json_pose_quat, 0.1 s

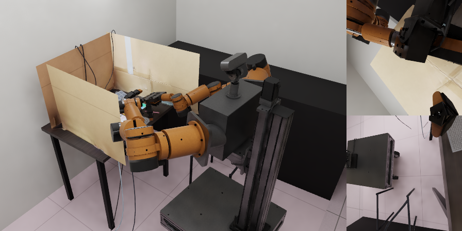R 714 -85 30, -26 21 -94, -71 63 33, 150, tips -94 -45 167, -183 -206 117, -161 -230 108, -37 -90 43, -19 -109 35. L 782 -67 154, 4 -94 33, 11 -33 -94, 151, tips -95 47 167, -184 208 114, -160 230 106, -37 91 41, -18 109 34. Base. Camera -611 1163 1267, 55 -62 -56, -75 -66 0
{"right": {"position": [0.714, -0.085, 0.030], "rotation": [0.076, 0.406, -0.898, -0.149], "gripper": 0.150, "thumb": [-0.094, -0.045, 0.167], "index": [-0.183, -0.206, 0.117], "middle": [-0.161, -0.230, 0.108], "ring": [-0.037, -0.090, 0.043], "little": [-0.019, -0.109, 0.035]}, "left": {"position": [0.782, -0.067, 0.154], "rotation": [0.056, 0.015, 0.577, -0.815], "gripper": 0.151, "thumb": [-0.095, 0.047, 0.167], "index": [-0.184, 0.208, 0.114], "middle": [-0.160, 0.230, 0.106], "ring": [-0.037, 0.091, 0.041], "little": [-0.018, 0.109, 0.034]}, "base": [0.000, 0.000, 0.000]}

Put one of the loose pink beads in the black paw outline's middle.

{"right": {"position": [0.715, -0.085, 0.029], "thumb": [-0.094, -0.046, 0.167], "middle": [-0.161, -0.230, 0.107]}, "left": {"position": [0.782, -0.067, 0.153], "thumb": [-0.095, 0.046, 0.167], "ring": [-0.037, 0.091, 0.042], "little": [-0.019, 0.109, 0.035]}}
